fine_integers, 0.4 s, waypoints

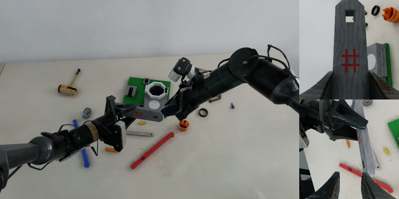R 283 -39 250, 3 68 -73, 84 -42 -36, 28. L 322 69 168, 59 -74 -32, -43 5 -90, 40. Camera -2 27 714, 56 -3 -83, -5 -100 0
28321,-3886,24975,-21605,-11515,-4932,2817,32244,6851,16754,-11259,21140,-16928,4027

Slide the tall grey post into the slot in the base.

28287,-2505,23110,-21618,-11479,-4805,2860,29838,5814,17583,-10093,21581,-17579,2774
